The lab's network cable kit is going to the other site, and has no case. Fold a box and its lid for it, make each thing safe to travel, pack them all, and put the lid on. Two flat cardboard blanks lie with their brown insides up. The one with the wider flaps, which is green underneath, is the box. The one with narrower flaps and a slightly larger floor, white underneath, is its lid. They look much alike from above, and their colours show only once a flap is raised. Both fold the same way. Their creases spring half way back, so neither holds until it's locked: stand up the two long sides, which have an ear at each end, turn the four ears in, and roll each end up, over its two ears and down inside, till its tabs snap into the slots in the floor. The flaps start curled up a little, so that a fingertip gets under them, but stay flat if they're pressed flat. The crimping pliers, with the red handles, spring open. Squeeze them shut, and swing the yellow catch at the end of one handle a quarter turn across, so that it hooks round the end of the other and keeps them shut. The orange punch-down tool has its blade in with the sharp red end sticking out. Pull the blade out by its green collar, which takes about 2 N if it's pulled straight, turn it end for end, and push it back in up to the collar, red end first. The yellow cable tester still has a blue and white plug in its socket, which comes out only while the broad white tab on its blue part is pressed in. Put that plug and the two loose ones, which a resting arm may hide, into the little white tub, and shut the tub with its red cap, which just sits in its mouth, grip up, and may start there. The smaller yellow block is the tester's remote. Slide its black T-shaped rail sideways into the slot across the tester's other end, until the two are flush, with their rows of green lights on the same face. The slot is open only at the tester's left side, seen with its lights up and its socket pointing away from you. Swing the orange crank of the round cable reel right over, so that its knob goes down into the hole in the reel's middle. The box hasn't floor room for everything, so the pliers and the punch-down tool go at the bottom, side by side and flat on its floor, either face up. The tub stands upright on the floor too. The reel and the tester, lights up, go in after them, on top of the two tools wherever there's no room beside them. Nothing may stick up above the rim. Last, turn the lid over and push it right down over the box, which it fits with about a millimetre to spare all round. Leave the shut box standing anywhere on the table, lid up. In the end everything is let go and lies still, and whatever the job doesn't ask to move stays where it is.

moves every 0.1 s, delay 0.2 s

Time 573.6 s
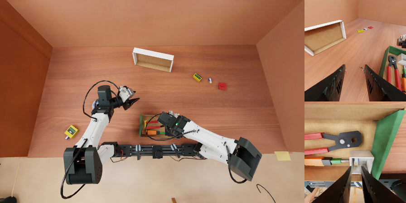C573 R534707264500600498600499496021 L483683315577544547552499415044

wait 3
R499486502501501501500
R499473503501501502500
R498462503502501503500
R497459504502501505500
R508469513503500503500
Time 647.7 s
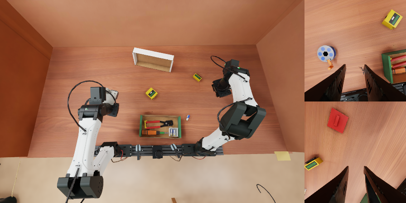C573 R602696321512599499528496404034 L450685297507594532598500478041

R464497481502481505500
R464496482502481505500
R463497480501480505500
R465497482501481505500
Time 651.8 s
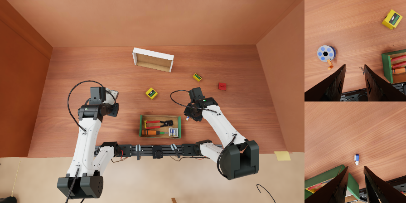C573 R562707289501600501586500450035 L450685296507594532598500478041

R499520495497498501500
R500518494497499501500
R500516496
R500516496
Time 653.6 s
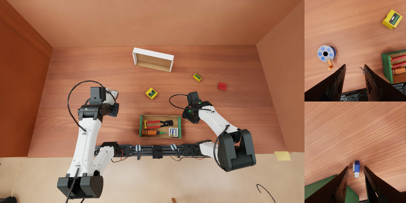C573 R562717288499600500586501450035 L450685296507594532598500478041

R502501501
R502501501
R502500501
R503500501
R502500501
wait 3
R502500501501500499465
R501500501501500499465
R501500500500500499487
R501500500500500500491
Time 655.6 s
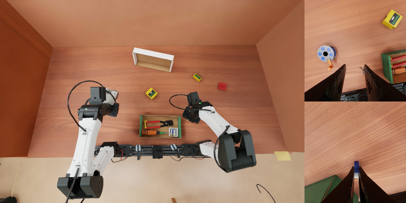C573 R563715286501600500586499450009 L450685296507594532598500478041

R486450508504496504491
R481442497503495504491
R472452489503490504491
R466467485504488504491
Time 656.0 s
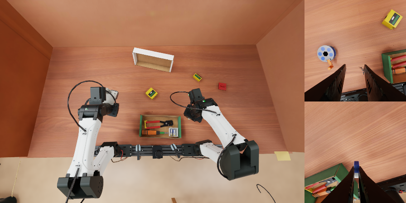C573 R561703287501600501588500452009 L450685296507594532598500478041

R465480478501487503491
R469490477499489503491
R473496478498490502491
R476501475497491501491
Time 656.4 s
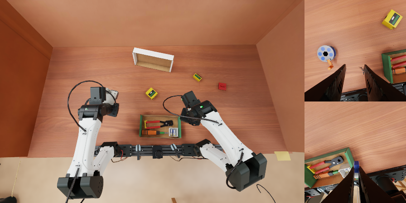C573 R552693280499600503595502467009 L450685296507594532598500478041

R479505471495491500491
R480507472495491500491
R481506475495493500491
R483505479496494500491
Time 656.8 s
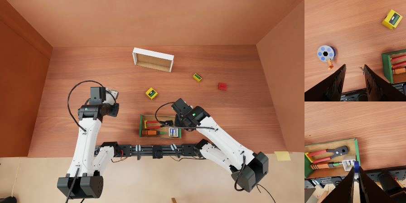C573 R545694273499600502598502482009 L450685296507594532598500478041

R486504482496496499491
R488505485496497499491
R489505488496498499491
R490504489496498500491
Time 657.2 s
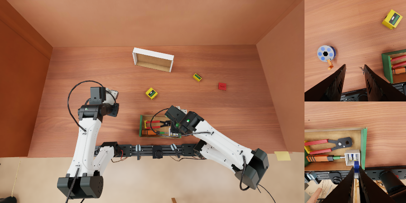C573 R540695267500600501600500491009 L450685296507594532598500478041

R490504490497498500491
R494500494499499500491
R499498498500501500491
R500498499
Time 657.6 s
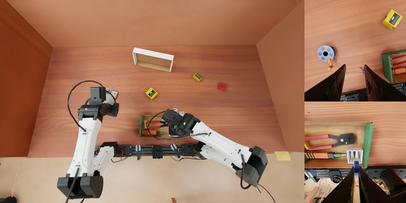C573 R537695265500600500600500496009 L450685296507594532598500478041

hold
hold
hold
hold
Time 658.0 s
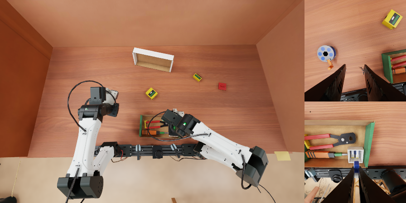C573 R537695265500600501600500495009 L450685296507594532598500478041

R498511498498501500491
R495520498497500500491
R497523496496500499491
R499523495495499498491
R499520496496499499491
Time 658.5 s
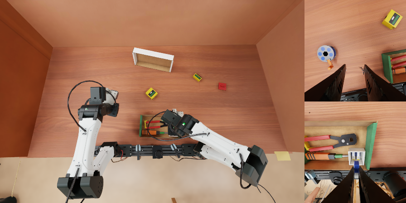C573 R537698265499600501600501494009 L450685296507594532598500478041

R499519496497499500491
R500515496497499500491
R500513496497499500491
R499512496497499500491
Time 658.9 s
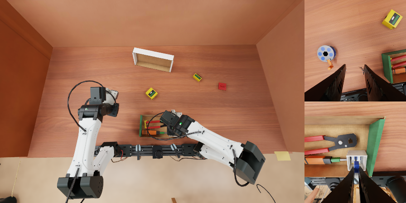C573 R537704265500600500600500494009 L450685296507594532598500478041

R500512496497499499491
R500510496497499499491
R501506498499499500491
R502501501501500501491
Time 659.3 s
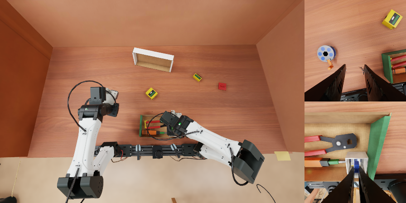C573 R537706265501600500600499494009 L450685296507594532598500478041

R501500500
hold
hold
R501502500
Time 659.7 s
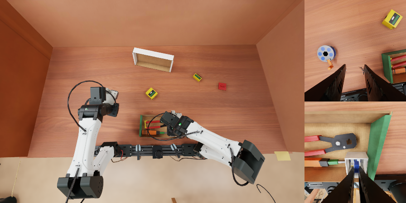C573 R537707265500600501600500494009 L450685296507594532598500478041

R501502500
hold
hold
hold
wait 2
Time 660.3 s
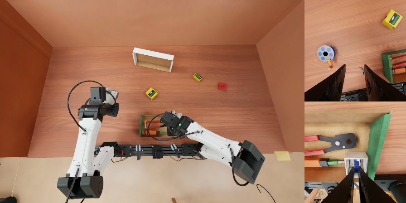C573 R537707265500600500600500494009 L450685296507594532598500478041

hold
R499500500500499500516
R499500500500499500516
R500500500500499500512
hold
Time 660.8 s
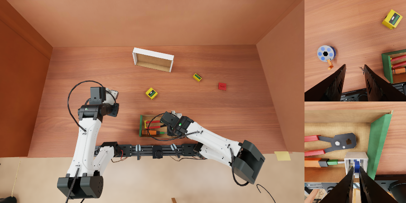C573 R537707265500600501600500494018 L450685296507594532598500478041

hold
hold
hold
hold
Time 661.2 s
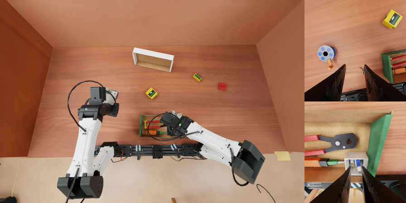C573 R537707265500600501600500495024 L450685296507594532598500478041

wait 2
R498486501500501501500
R497472503500501502500
R493459507501501504500
R488453511503501507500
R501465518503506504500
R515477525503511502500
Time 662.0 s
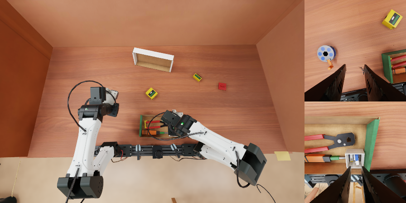C573 R537699265500600500600500495024 L450685296507594532598500478041

R525485530503514499500
R527490532503515498500
R527494534503514498500
R528498533502514497500
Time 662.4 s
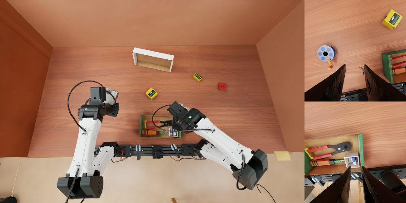C573 R544693274499600502598502478024 L450685296507594532598500478041

R530498533502514496500
R530497535503514496500
R529495534504513497500
R530495534504514497500
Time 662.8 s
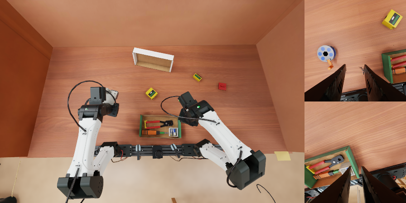C573 R553694281502600501592499462024 L450685296507594532598500478041

R532495534503515497500
R531495534503514497500
R528496531503513497500
R525496528503512497500
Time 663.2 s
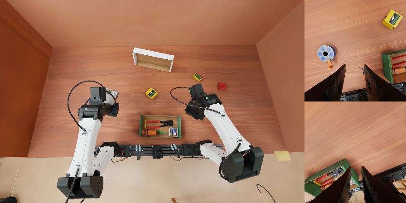C573 R564694291504600503583498444024 L450685296507594532598500478041

R525496527502513497505
R526496527502514497505
R530496530503516496500
R533496533503518496500
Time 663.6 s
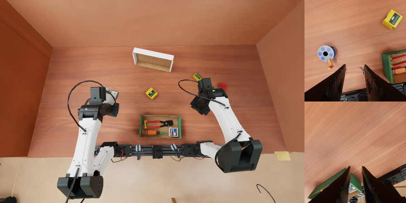C573 R571694298506600503575498434027 L450685296507594532598500478041

R533497532503518496500
R534497533503519497500
R535497533503520497500
R534497532503519497500
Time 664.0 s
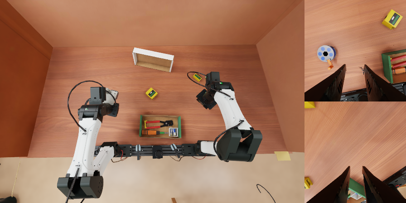C573 R581694307508600503562497421028 L450685296507594532598500478041

R535498531502520496500
R537498531501521496500
R533499527501519496500
R534499526500520497500
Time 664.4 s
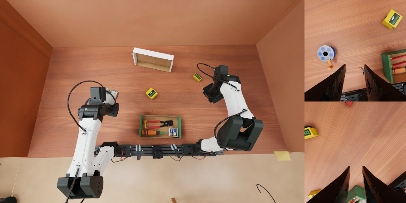C573 R590694316510599503548498412028 L450685296507594532598500478041

R534499527501521497500
R535499527501520497500
R535500526500521497505
R536500528501521497505
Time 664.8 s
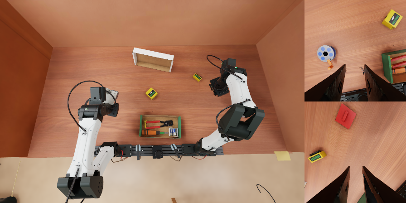C573 R602694326513599503529499404028 L450685296507594532598500478041

R534501527501520496500
R534504525501521496500
R534506525500522497500
R532507522500521497500
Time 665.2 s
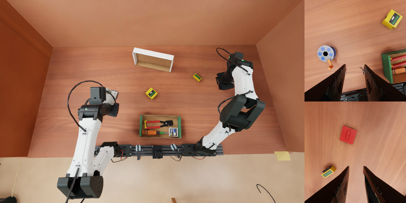C573 R611694335515599502511500401032 L450685296507594532598500478041

R528511518500519497500
R523512514500517497500
R519512512500515497500
R517511509500513497500
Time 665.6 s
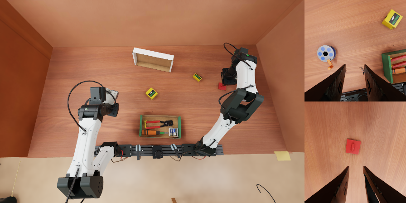C573 R619697342516599500494501400032 L450685296507594532598500478041

R515509506499511498500
R514508505499510498500
R513508505499509498500
R511507503499507498500
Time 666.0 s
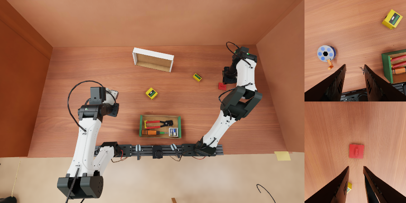C573 R622699345516599500485502401032 L450685296507594532598500478041

R506504499499505498500
R503501496498504498500
R502501494498503498500
R502501495498503498500
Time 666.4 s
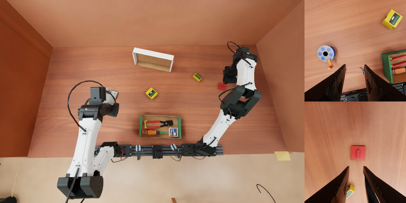C573 R623700345517599499483502402032 L450685296507594532598500478041

R502500495498502498500
R503497498499502498500
R503497498499502498500
R503497498499502498500
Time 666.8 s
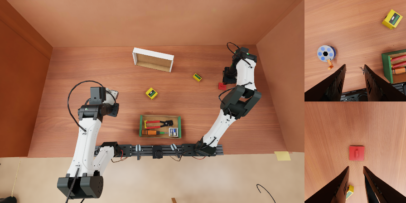C573 R623701344516599498482501402032 L450685296507594532598500478041

R503497499499502498500
R503497499500502498500
R503497499500502498500
R503497498499502498500
R502497498499502498500
R503497498499502498500
R503497499500502498500
R503497499500502498500
R502497498499502498500
R506512496498503498500
R510525494497503498500
R511530492497503498500
R511531491496503498500
R509531491495502499500
R507526493495501499500
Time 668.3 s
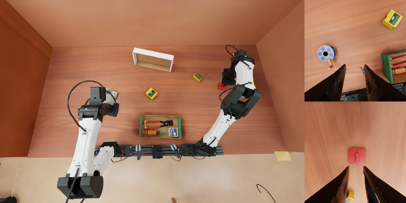C573 R624707344517598498481502402032 L450685296507594532598500478041

R506527493495501499500
R507525493496501499500
R507524493496501499500
R507522492496501500500
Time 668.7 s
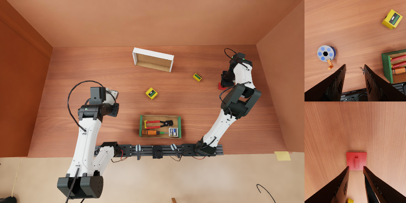C573 R625712344517598498481501402032 L450685296507594532598500478041

R504513495497501499500
R501504497499500499500
R501502498
R501502498
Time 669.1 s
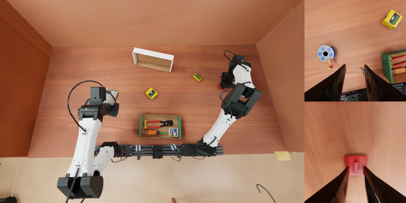C573 R626715343517598498480501402032 L450685296507594532598500478041

hold
hold
hold
hold
R501500498
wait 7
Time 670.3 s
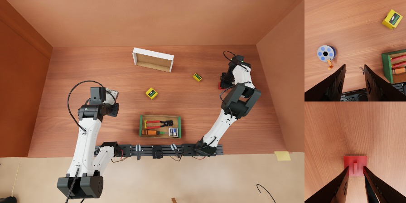C573 R626715343518598498480501402032 L450685296507594532598500478041

hold
hold
R500500500500500500467
R500500500500500500467
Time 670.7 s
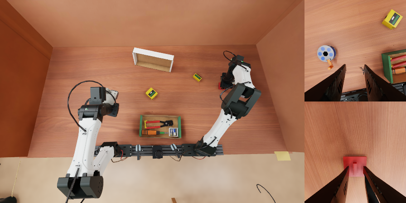C573 R626715343518598497480501402032 L450685296507594532598500478041

R499500502500500501488
R499500502500500501493
R499500502500500501493
R499500503501500501493
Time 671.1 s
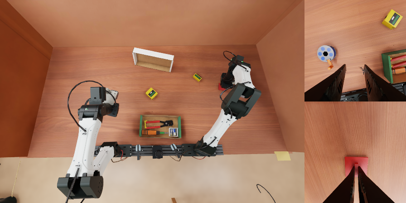C573 R626715342519598497480500402007 L450685296507594532598500478041

R499500503
R499500502
R500488503
R502475504502500500493
R504463508504499499493
R507454513506499497493
R501454509506495498493
R495456504505492498493
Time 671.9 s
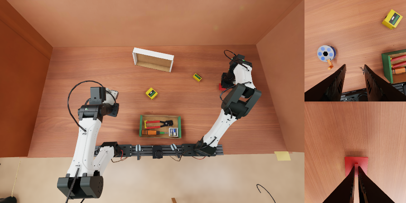C573 R626710341518598493481497402007 L450685296507594532598500478041

R488460499504489500493
R485464497503487501493
R475469490502482501493
R467472486503478502493
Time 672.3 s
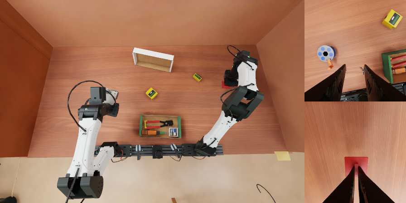C573 R625700339519598497488499401007 L450685296507594532598500478041

R470477490503481502493
R471482490505481502493
R468490486504481502493
R464494481502481503493
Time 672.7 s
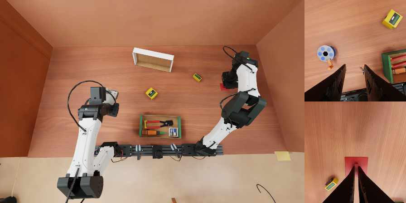C573 R618694333520598499505498400007 L450685296507594532598500478041

R462492482503480503493
R462492482504480503493
R462493482503481503493
R462494481503481503493
